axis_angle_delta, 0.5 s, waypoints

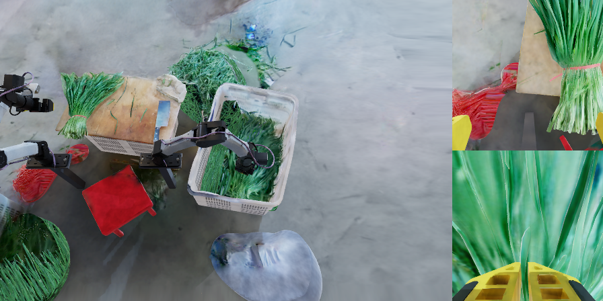R -11 -706 239, 0 2 -100, -39 -92 -2, 5. L 192 270 564, 41 -1 -91, -1 -100 0, 94. Camera -612 -613 1703, 45 0 -89, 0 -100 0

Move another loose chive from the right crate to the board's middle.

right position: 7.6 8.5 14.9; rotation: -0.08 -0.02 1.00 8.6; gripper: 0.3
left position: 0.0 0.0 0.0; rotation: 0.05 -1.00 -0.03 0.1; gripper: 9.4
